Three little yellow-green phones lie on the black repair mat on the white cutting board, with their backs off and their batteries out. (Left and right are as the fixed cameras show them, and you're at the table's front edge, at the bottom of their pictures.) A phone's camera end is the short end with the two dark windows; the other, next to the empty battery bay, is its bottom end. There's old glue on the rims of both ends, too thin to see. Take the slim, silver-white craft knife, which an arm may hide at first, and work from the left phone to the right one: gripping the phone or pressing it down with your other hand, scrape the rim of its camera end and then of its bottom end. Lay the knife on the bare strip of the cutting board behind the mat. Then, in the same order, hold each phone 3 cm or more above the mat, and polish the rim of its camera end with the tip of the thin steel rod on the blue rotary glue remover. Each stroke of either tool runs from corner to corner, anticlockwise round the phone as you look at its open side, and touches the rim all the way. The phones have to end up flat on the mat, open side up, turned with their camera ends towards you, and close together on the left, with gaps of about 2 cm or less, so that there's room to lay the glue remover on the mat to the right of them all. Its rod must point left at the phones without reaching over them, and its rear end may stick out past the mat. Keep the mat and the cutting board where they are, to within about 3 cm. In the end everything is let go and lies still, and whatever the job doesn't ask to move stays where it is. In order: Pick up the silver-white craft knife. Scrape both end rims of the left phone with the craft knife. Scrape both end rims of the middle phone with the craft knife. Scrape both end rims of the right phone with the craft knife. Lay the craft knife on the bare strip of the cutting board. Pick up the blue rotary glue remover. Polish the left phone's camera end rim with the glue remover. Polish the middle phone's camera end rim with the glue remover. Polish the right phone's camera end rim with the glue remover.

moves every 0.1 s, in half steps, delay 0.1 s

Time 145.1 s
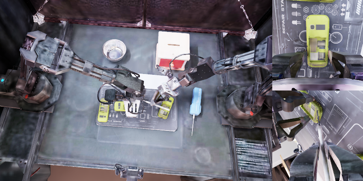C568 R519702314427560467556580522007 L496713316487599501499501400046

R534436444503484518494 L500476500
R543434421503478520494 L500464504
R548432409503474522494 L502462504500492498490
R550434406502472524494 L500468502500486498490
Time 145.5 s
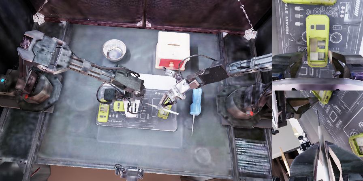C568 R527692303425553461545584530007 L496708315487599501499501400046

R550436408502472524494 L492480503500456498490
R550436408502470524494 L484488503502428496490
R550438408500468524494 L470496506502396496490
R552438408500466526494 L460502507500378498490
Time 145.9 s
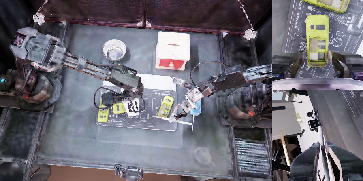C568 R535683290426546450530588536007 L494705314489599498531501405046

R552440410500466524494 L458502509498368500490
R550444412498468524494 L458506509496366500490
R539454431497474518494 L463508511494382502490
R530464446497480514494 L471508512494402502490
